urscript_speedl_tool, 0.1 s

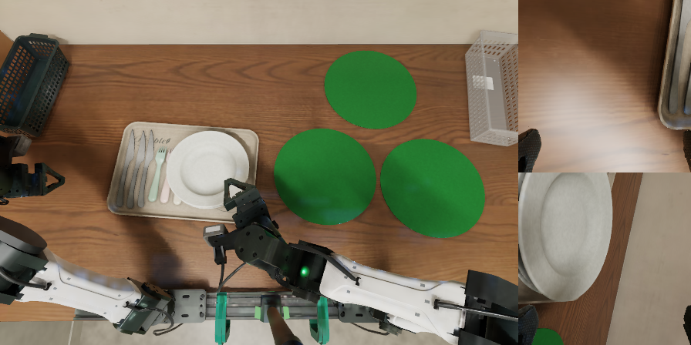R -45 623 161, -48 43 77, -22 -90 37, 91. L -490 663 204, 25 93 27, 97 -26 1, 91. Camera 785, 1 95 33, 100 -1 0

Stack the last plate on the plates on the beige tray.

halt
